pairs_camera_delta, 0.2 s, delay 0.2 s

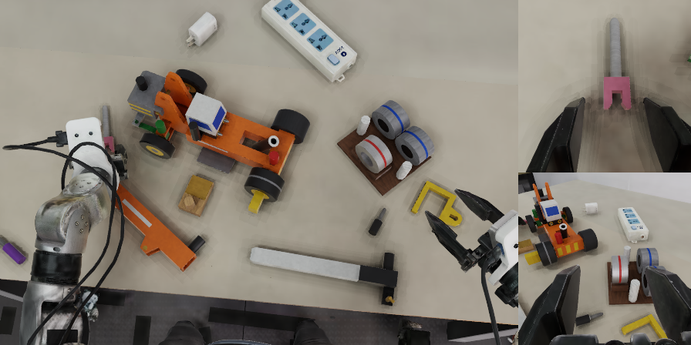R 244 46 802, -60 -67 44, 79 -58 20, 47. L -244 -36 981, -9 -43 90, 99 -13 4, 44. Camera 935, 0 -32 -95

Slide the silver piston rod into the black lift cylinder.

R: position x=+0 y=+0 z=+0 grip=+1 | L: position x=-1 y=-6 z=+8 rotation rx=+0.5 ry=-0.3 rz=+0.0 grip=+1
